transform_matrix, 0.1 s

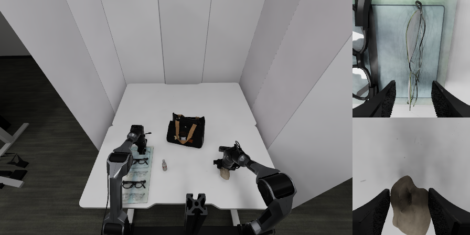R 312 -235 79, 14 -3 -99, -14 -99 1, 51. L 455 277 44, 0 -1 -100, 100 3 0, 47. Camera -126 27 973, 69 2 -72, 1 -100 -2
right matrix: 0.979 -0.143 0.143 0.312 -0.140 -0.990 -0.030 -0.235 0.145 0.009 -0.989 0.079; gripper: 0.051
left matrix: -0.029 1.000 0.003 0.455 1.000 0.029 -0.006 0.277 -0.006 0.003 -1.000 0.044; gripper: 0.047

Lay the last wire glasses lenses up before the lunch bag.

right matrix: 0.980 -0.143 0.142 0.311 -0.140 -0.990 -0.030 -0.235 0.145 0.009 -0.989 0.078; gripper: 0.041
left matrix: -0.028 1.000 0.003 0.455 1.000 0.028 -0.006 0.277 -0.006 0.002 -1.000 0.044; gripper: 0.042
